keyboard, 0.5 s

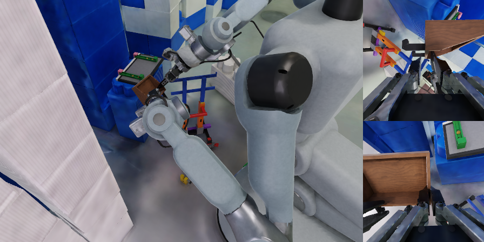R -84 573 687, -67 74 0, 30 27 92, 5. L -78 548 602, -12 52 84, -54 -75 39, 24. Camera 1000, 0 75 67, 100 0 0

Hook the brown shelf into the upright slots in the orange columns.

R> a16 r31 w169 k3 e22 j2 x5
